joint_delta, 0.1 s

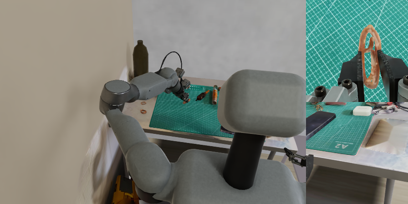R joints -101 63 73 132 42 -31 -27, 415 -332 124, 92 27 -30, 27 -96 -4, 100. L joints -34 -55 77 -65 -94 41 8, 742 155 61, 48 -32 -82, -54 -84 1, 14. Camera -388 139 908, 78 14 -61, 19 -98 0

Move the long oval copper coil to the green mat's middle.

L503464495479360497314486
